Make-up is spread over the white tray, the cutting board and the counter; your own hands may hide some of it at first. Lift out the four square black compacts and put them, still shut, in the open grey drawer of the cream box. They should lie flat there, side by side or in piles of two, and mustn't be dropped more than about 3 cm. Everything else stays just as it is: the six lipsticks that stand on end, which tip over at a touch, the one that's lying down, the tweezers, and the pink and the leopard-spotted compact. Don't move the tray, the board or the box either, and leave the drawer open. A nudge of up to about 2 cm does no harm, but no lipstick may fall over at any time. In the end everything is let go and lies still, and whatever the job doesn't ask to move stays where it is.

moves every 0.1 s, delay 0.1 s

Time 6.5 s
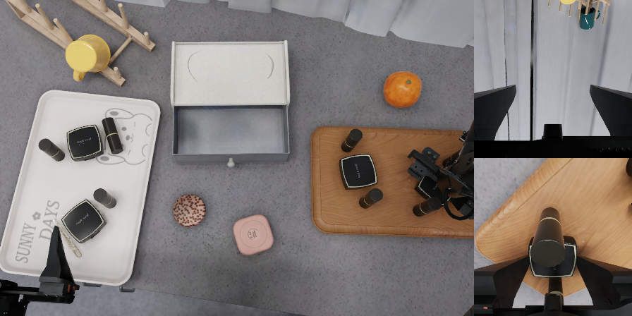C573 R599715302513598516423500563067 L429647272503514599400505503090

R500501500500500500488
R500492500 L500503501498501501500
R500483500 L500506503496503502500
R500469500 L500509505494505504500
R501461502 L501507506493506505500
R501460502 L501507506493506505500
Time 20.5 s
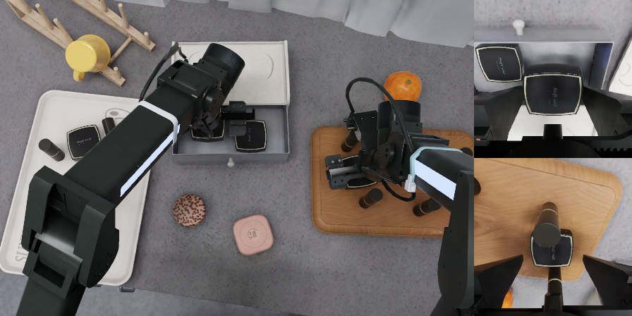C573 R560710309496598520402500482089 L486701329498599517400498499067

R500511501 L498532505
R499510501 L499528505
R500509501 L499525505
R500507501 L498519504
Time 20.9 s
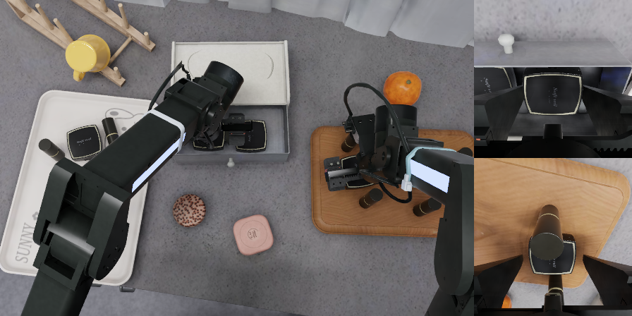C573 R560714309496598520402500482089 L486713328498599517400498499067

R499504501 L498512504
R499501501501500500466 L498504505502499500514
R499501500501500500466 L498501504502499500512
R499500500500500500478 L498501503501499501509
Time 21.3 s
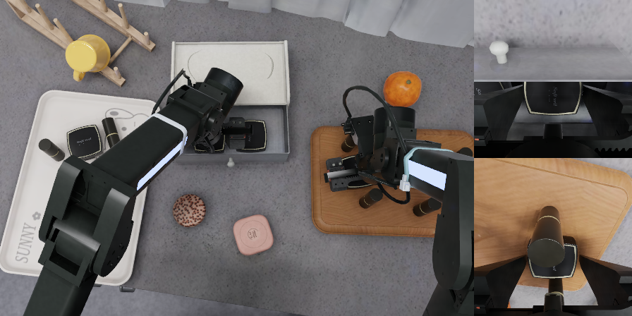C573 R560716309496598521402500482072 L486718329498598517400499498073

R500500501500500500488 L498500502
R500500501500500500488 L498499503
R499500501500500500488 L498501501
R499492501 L498492501
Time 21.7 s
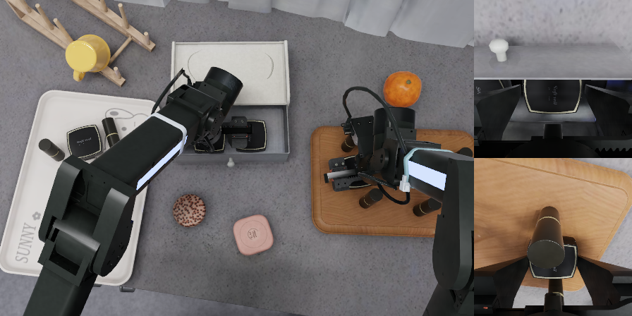C573 R560716309496598521402500482067 L486717329499598518400499498077

R499485501 L497483501
R500469501 L498463502
R500457503 L499447504
R500451503 L494448503502507500512
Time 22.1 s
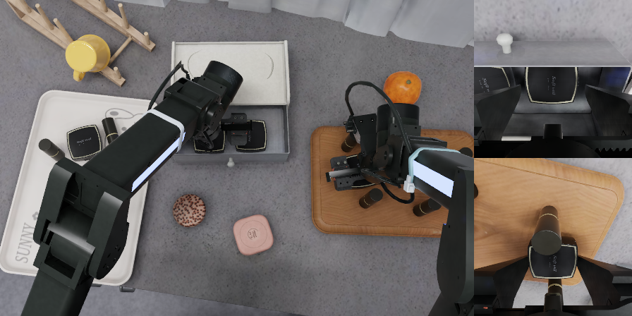C573 R560709309496598520402500482067 L485709329498599517400498498077

R500452501 L488457500501514501512
R494459502 L477472498500520502507
R488466504 L468480498500522502500
R479478507500502500490 L463487500501523501500
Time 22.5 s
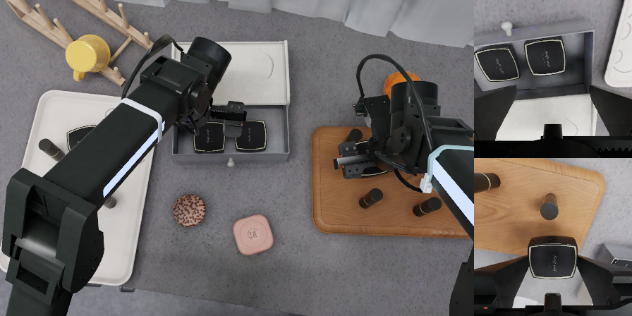C573 R559693310496598520402500482067 L481695329501598518401498515088

R475486510 L464490502502523501500
R473492512500503500490 L464493502502523501500
R473495513501504500490 L466495501501524500500
R473497512500504499490 L465497501501524500500
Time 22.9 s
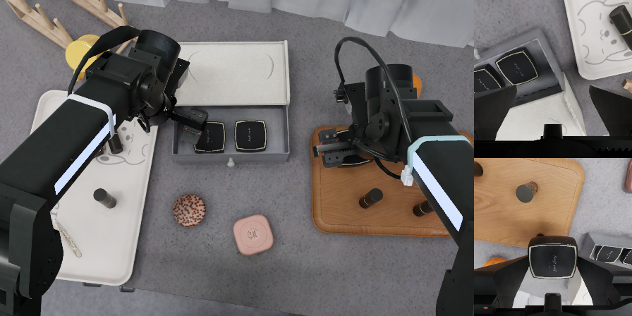C573 R549689313495598520402498483067 L466692328505599516409498540088

R473497513500504499490 L465498500502524500500
R474497513501504499490 L464497500502524500500
R474497512501504499490 L465497501502524500500
R473498512501504499490 L465497500502524500500
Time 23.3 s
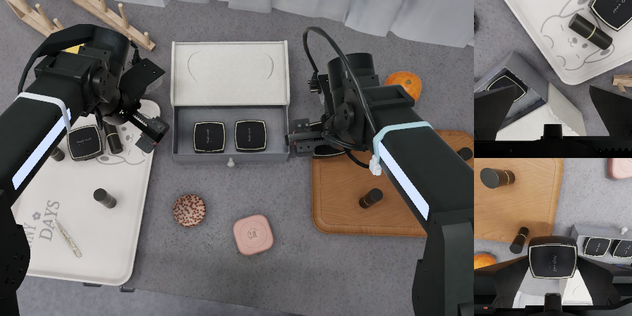C573 R538689317495598520401498486067 L452692327509598515423498564088

R473498513501504499490 L465498498501525500500
R474498513500504499490 L466499498501525499500
R474498513500504499490 L466500498500524499500
R474499512501504499490 L466504498500524500500
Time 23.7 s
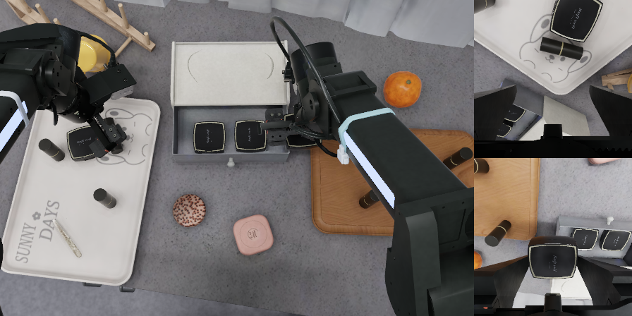C573 R528689321495598520401498489067 L438691327513598513444497583088

R473500511501504498490 L467509496500524500500
R474502512501504498490 L471517496500519499500
R476503512501503499490 L476520498500514499500
R486502508 L487515499500508499500
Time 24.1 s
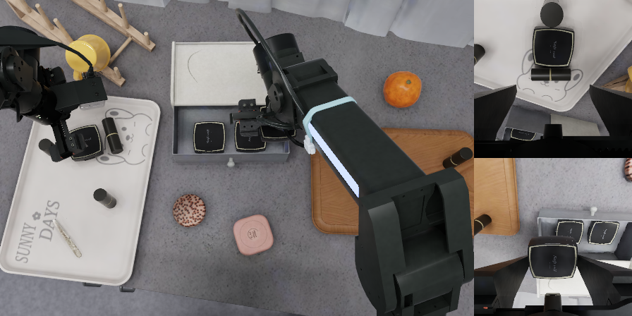C573 R517690325496598520400498491067 L425695326515598509465496594088

R487503507501503498490 L496516500500504498500
R486505508501503498490 L501518501
R485506508501503499490 L501521499
R491503505 L501513499
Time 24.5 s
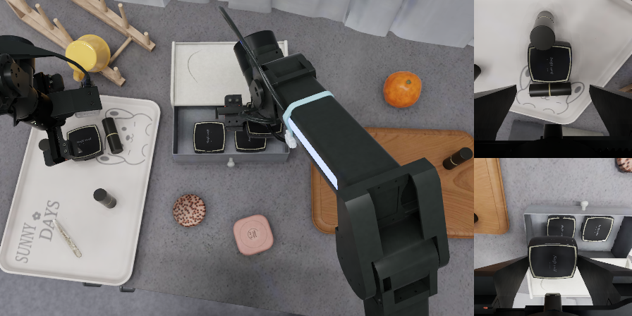C573 R511692328497598520400498494067 L423702326516598508470497595088

R496503505 L502509500
R497505505 L502509500
R496506504 L502511500
R495505504 L502510499
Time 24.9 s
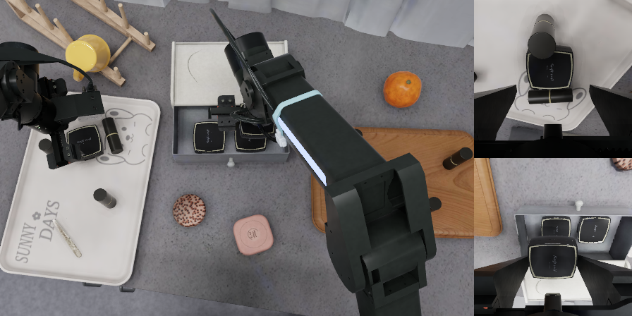C573 R509695328497598520400498495067 L423705326516598509470496595088

R496504505 L502509499
R497502506 L502506499
R499502505 L502507499
R499502504502502498490 L502507499
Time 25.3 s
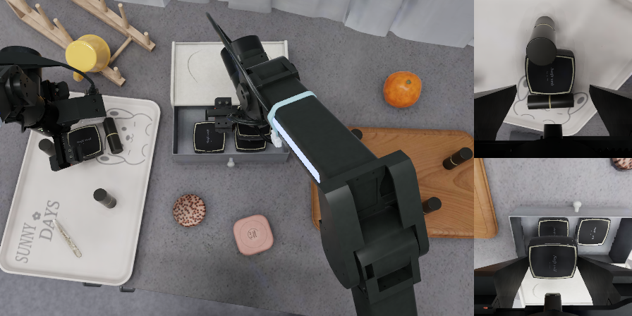C573 R508697328497598520400498495067 L423708326516598509470496595088

R499502504 L502506499
R500500503 L502503499
R500498504 L502502499
R501498504 L502501499
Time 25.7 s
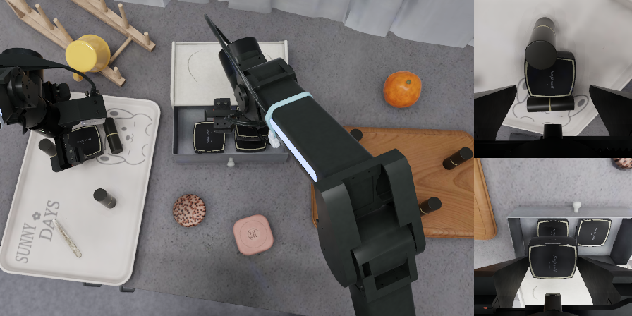C573 R507698328497598520400498496067 L423709326516598509470496595088

R501498504 L502501499
R501498504 L502501499
R501498504 L503501499
R501498503 L503501499
R501498503 L502501499
R501498503 L502502499
R501498503 L502501499
R501498503 L502501499
R500498503 L502501499
R500498503 L502501499
R500498502 L502501499
R500498502 L502501499
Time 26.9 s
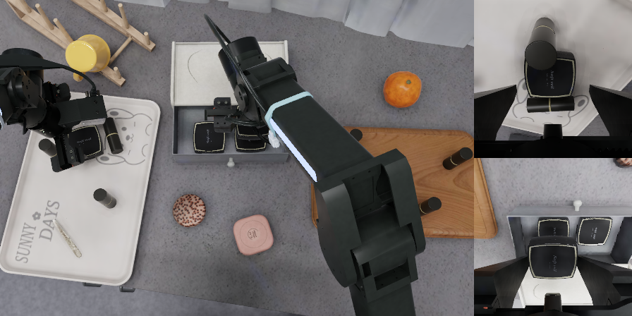C573 R508698329498598520400499496067 L423709326516598509470496595088

R500499502 L502501499
R500499502
R500498502
R500498502
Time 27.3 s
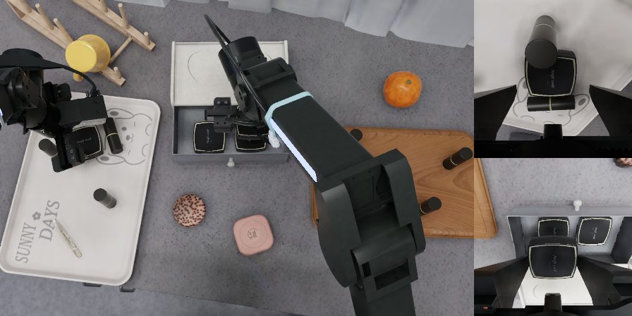C573 R508698329498598520400499496067 L423710325517598509470497595088

R500498502
R500499502
R500499502
R500498502
R500498502
R499506502 L500504500
R498515501 L500508500
R498527501500501500490 L500513500
R499535500 L500516501
R500531501499502500490 L500515502
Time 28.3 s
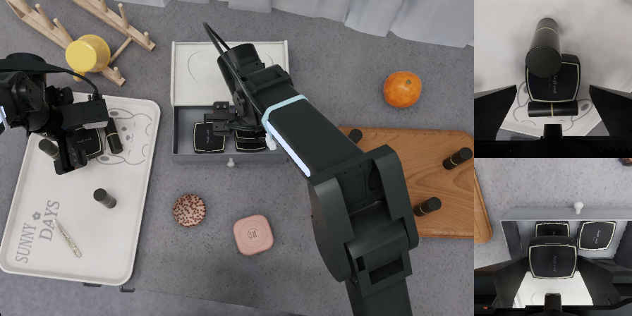C573 R507704329498598520400499496067 L423713325517598508470498595088

R500525501 L500512502
R500514502 L500507502
R499507503 L500504502
R500503501501501500514 L500501502501500500466
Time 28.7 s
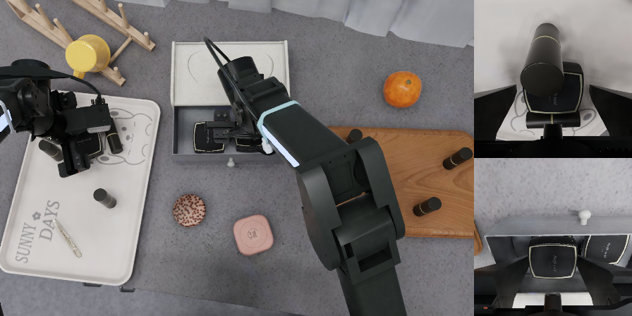C573 R507712329498598519400499497067 L423717325517598508470498595088

R500502501500501500512 L499500501501500500466
R501501500500500499509 L500500501501500500478
L500499501500500501488
L500499501500500501488
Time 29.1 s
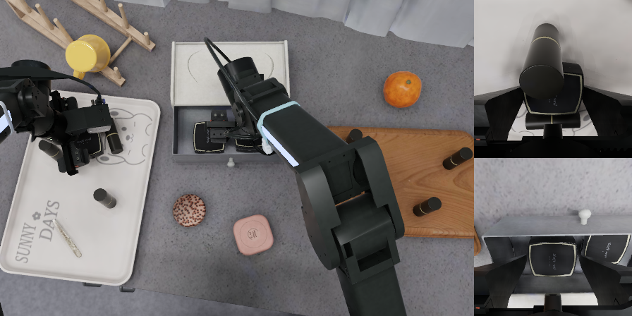C573 R507713329498598520400499498078 L423718325518598508470497595067

L499500501500500501488
R501493500 L498490501
R501485500 L498481501
R501467501 L499461501
R500451502 L499444504
R507452498502500500511 L500438503502498501490
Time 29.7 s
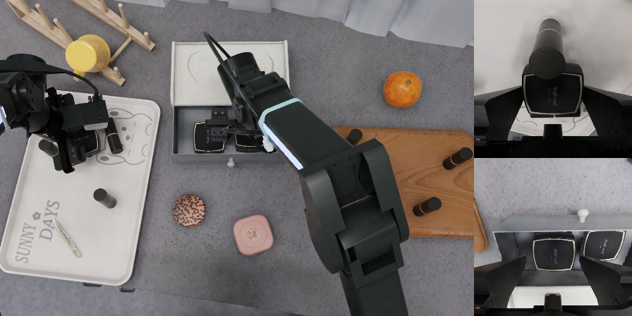C573 R507706328499598519400499498078 L423710325518598507470498595067

R515461493501500500511 L502442501501496501490
R523474488499500499507 L516462499499488500490
R527481486 L530478500499481500490
R528486484 L539490502499478500490
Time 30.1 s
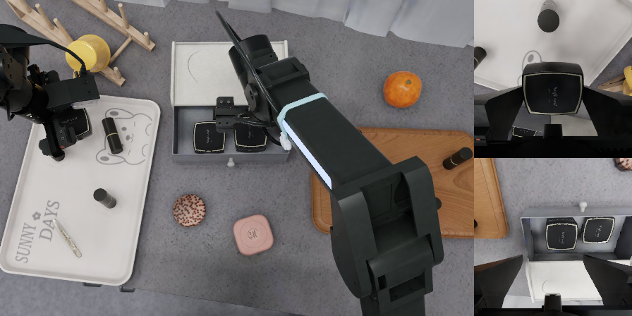C573 R513693326499598520400499498089 L427692326517598510462497593067

R528489485 L538492505501477500490
R528492486 L535493506502475500490
R528494487 L535493507502475501490
R528495486 L537494507502475501490
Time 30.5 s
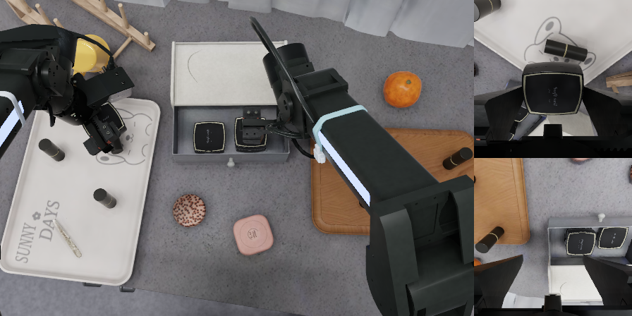C573 R524690320500598519400500499089 L442691326514598511439500580067

R528495487502498501500 L537495507502475500490
R527495487 L536495508502475500490
R527495487 L536495509502475500490
R527496486 L536496508502475500490
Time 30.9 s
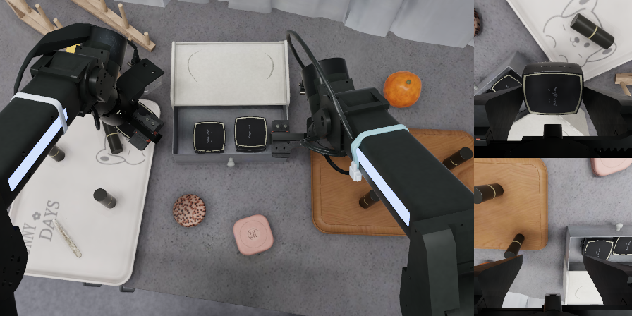C573 R536689314500598519400501498089 L456690327510598514420500560067

R528496486 L536497506502475500490
R528496487 L535498506502475501490
R527495487 L535499507502475501490
R516496493 L521499505502483501490
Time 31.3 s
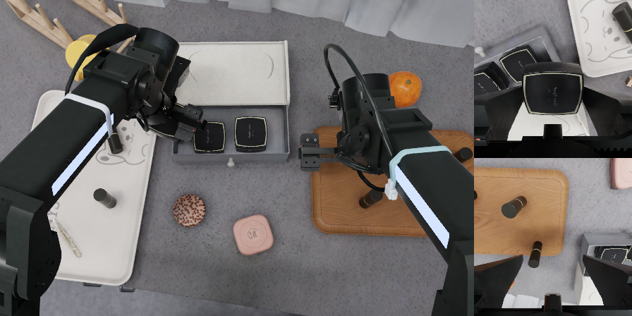C573 R547688308500598519400500498089 L471691328506598517407500536067

R513496493 L517500505502485501490
R514497492 L516500506502485502490
R517497492 L518501507502485502490
R510497496 L514500503502490501490
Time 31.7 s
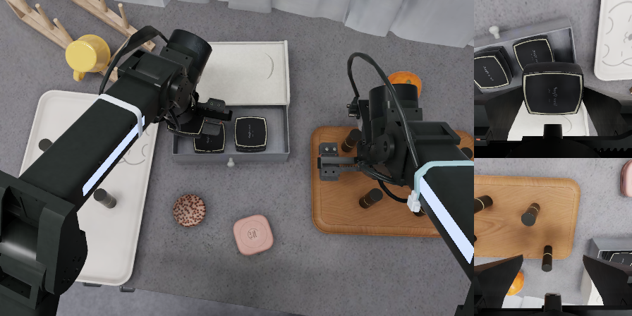C573 R554688304500598519400500498089 L479692329502598517402499518067

R506497497 L508501504502491501490
R506497497 L505502506503491502490
R508497497 L506503506503491502490
R506497497 L507502505503493502490
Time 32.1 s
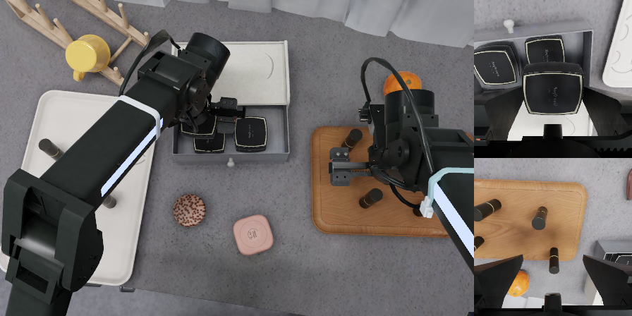C573 R558687302500598520400500498089 L483694329501599517400499508067

R505497498502499501500 L506501505503494501490
R503497498 L503500506503494502490
R504497499 L501501506503494502490
R504497499 L500503505503494502490
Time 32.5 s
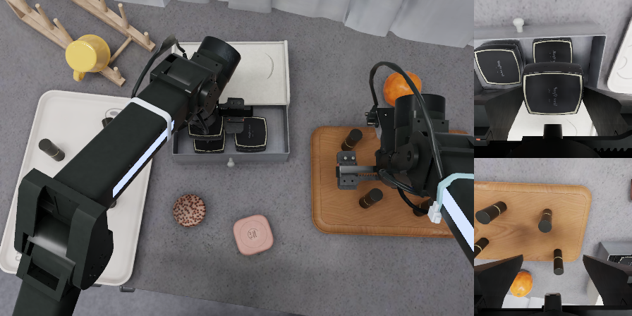C573 R560687301500598520400500497089 L485696329500599517400500502067

R503498499 L499502505503496502490
R500498500 L499500506503497502490
R499497501 L499498506503498502490
R499497501 L499497506503499502490
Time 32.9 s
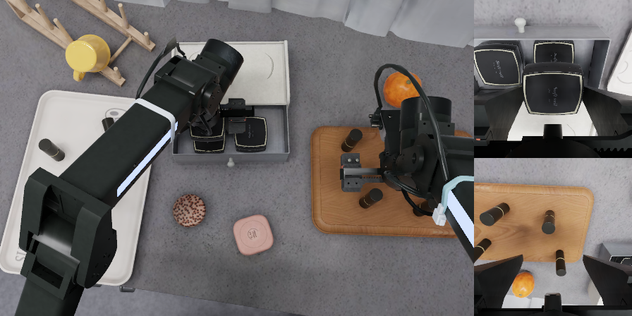C573 R561687300500598520400500497089 L486697329499599517400499499067

R499497501 L498497505503499502490
R498498501 L498497505503499502490
R498498501 L498497505503499502490
R498498501 L498497505503499502490
R498497502 L498497505503499502490
R498498502 L498497505503499502490
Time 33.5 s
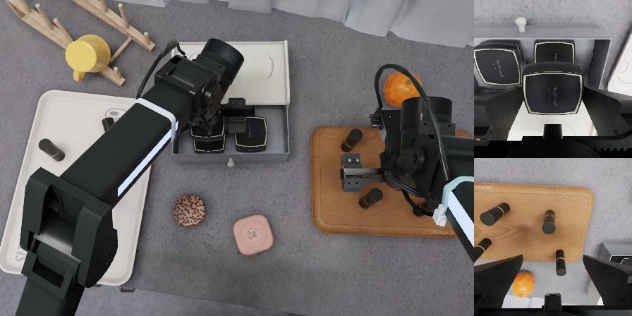C573 R561687300500598520400500497089 L486697329499599517400499498067

R499498501 L499497504
R499498501 L500497503
R499498501 L500498502
R499498501 L500498502
